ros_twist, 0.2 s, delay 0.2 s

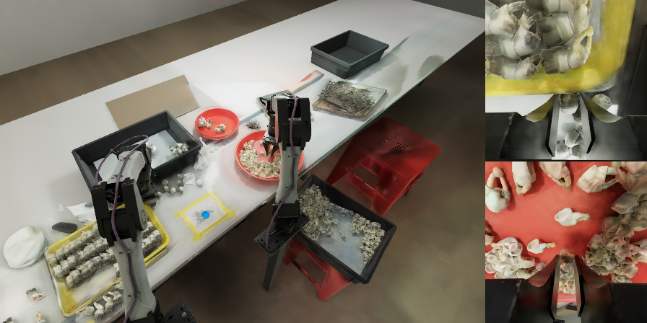R 275 -454 35, 3 -2 -100, -88 -47 -2, 17. L 401 59 21, 4 31 -95, 99 -10 1, 25. Camera -211 120 837, 50 -42 -76, -65 -76 0

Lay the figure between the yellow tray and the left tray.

right_twist: {linear: {x: -0.002, y: 0.132, z: 0.101}, angular: {x: 0.29, y: -0.53, z: 0.33}}
right_gripper: {position: 0.000}
left_twist: {linear: {x: -0.045, y: 0.013, z: 0.159}, angular: {x: 0.32, y: -0.28, z: -0.38}}
left_gripper: {position: 0.000}
